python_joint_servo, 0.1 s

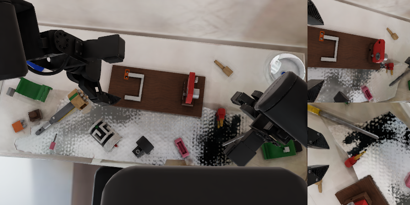R joints -122 -14 166 -141 -34 40 -10, 319 -174 70, 30 7 -95, 54 81 23, 33. L joints 75 117 50 -126 53 31 -22, 340 137 119, 3 -49 -87, -100 -7 0, 100. Camera 135 36 855, 21 2 -98, 9 -100 0
right.servo_j([-2.128, -0.239, 2.889, -2.459, -0.589, 0.706, -0.166])
right.gripper.move(0.033)
left.servo_j([1.308, 2.046, 0.878, -2.199, 0.923, 0.546, -0.389])
left.gripper.move(0.100)

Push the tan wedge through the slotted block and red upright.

right.servo_j([-2.180, -0.166, 2.976, -2.390, -0.421, 0.552, -0.100])
right.gripper.move(0.032)
